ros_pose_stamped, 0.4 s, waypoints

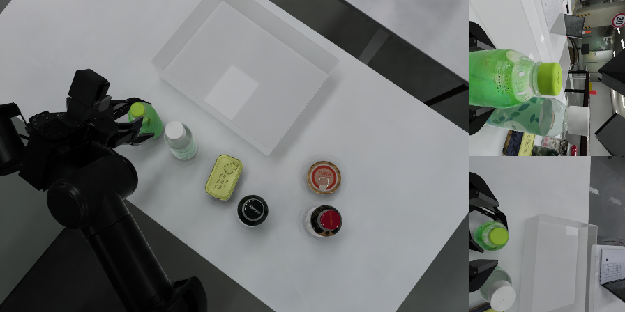R 464 104 204, 64 5 -77, 8 -100 0, 67. L 494 99 64, 68 -69 -26, -71 -70 0, 61. Camera 409 -205 1027, 14 11 -98, 61 -80 0
right_pose: {position: {x: 0.4644, y: 0.1044, z: 0.2041}, orientation: {x: -0.940, y: -0.037, z: -0.339, w: 0.016}}
right_gripper: {position: 0.0674}
left_pose: {position: {x: 0.4942, y: 0.0987, z: 0.0643}, orientation: {x: 0.734, y: -0.306, z: 0.559, w: 0.235}}
left_gripper: {position: 0.0612}

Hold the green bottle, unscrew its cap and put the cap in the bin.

right_pose: {position: {x: 0.4655, y: 0.1017, z: 0.2031}, orientation: {x: -0.940, y: -0.035, z: -0.340, w: 0.013}}
right_gripper: {position: 0.0659}
left_pose: {position: {x: 0.4959, y: 0.0991, z: 0.0676}, orientation: {x: 0.732, y: -0.307, z: 0.562, w: 0.235}}
left_gripper: {position: 0.0203}
